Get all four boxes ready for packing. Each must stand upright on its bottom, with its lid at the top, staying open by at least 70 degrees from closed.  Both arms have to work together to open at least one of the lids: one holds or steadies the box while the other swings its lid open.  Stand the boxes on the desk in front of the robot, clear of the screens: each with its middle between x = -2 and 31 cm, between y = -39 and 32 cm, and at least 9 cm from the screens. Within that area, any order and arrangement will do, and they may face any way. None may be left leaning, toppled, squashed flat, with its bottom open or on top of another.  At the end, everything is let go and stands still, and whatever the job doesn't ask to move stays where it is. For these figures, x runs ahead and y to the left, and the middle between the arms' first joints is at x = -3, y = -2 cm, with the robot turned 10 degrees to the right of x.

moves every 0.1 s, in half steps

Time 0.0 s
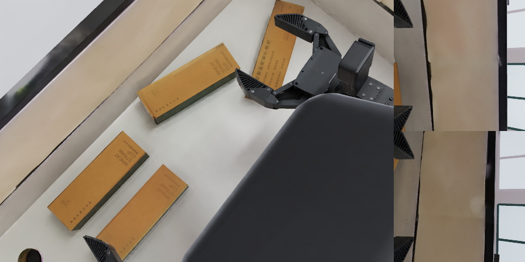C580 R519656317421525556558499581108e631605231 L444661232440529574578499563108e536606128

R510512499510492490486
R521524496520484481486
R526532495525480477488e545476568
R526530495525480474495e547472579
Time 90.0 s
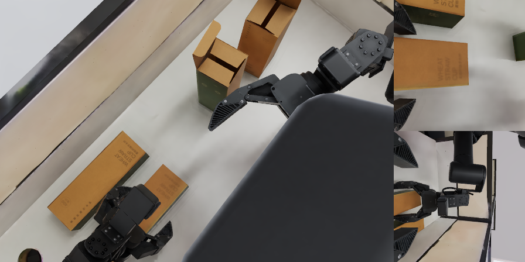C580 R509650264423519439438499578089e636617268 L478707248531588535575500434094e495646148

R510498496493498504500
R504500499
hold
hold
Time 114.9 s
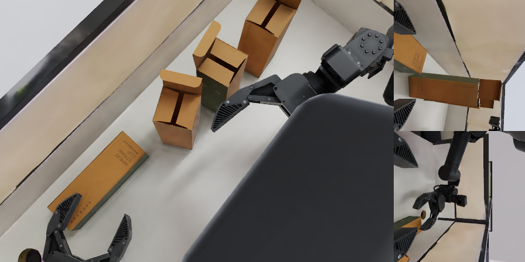C580 R509650264423518438437500578089e635619265 L460685252539513591592494462095e493642142

L491512503500506535500
L490512504496506537500
L490510504492506535500
L487506504489504535500
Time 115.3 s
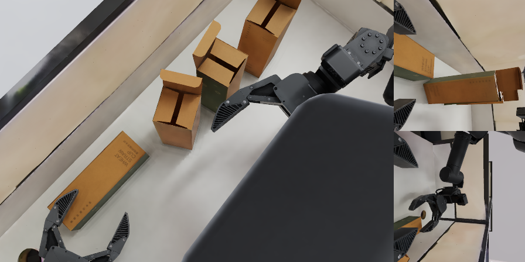C580 R509650264423518438437500578089e635619265 L459688253537527589589516458095e491642142

L489506505485504534500
L490506504482504531500
L489502505479502528500
L489504505477502528500e502492490
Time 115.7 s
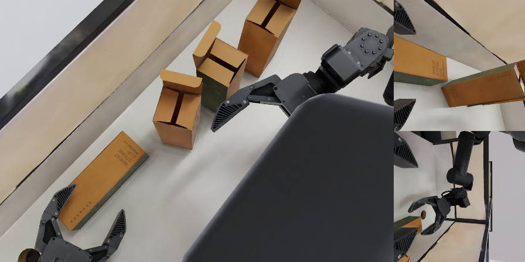C580 R509650264423518438437500578089e635619265 L456691254530548582583529453095e489639139

L490500507474502525500e497496497
L491498508473502520500
L495498510470504518500
L494498511469506513500
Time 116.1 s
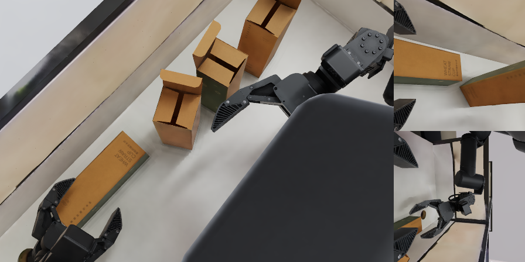C580 R509650264423518438437500578089e635619265 L454693255523569568578528445095e486640140

L494494511469506510500
L494496511467506509500
L495496513467508506500
L494494514467510503500
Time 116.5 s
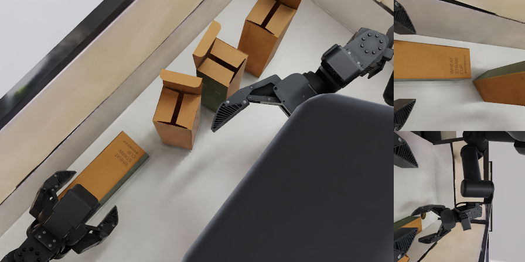C580 R509650264423518438437500578089e635619265 L453693256522585547574516435095e476643147

L494494511482506501500
L497494508
hold
hold
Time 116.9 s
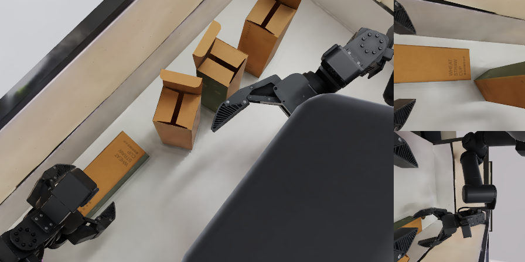C580 R509650264423518438437500578089e635619265 L452693257523587543573514433095e471644152

hold
L507520510
L514538523
L514530520
L509524516
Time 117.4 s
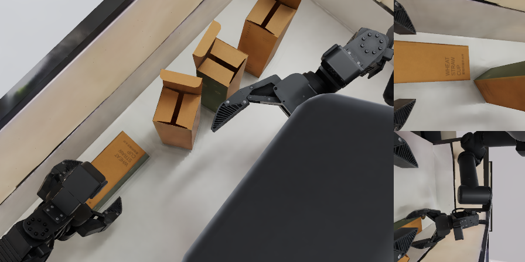C580 R509650264423518438437500578089e635619265 L454698260523588542573513433095e472645154

L505528517
L509528516
L507522513
L503512509
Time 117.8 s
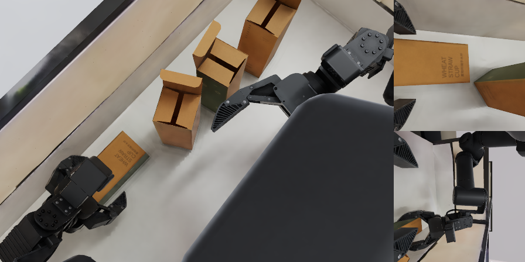C580 R509650264423518438437500578089e635619265 L456703262523588542573513433095e473647157

L506510506496500496500
L507510504493500493500
L507510504495500491500
L507510504493500490500
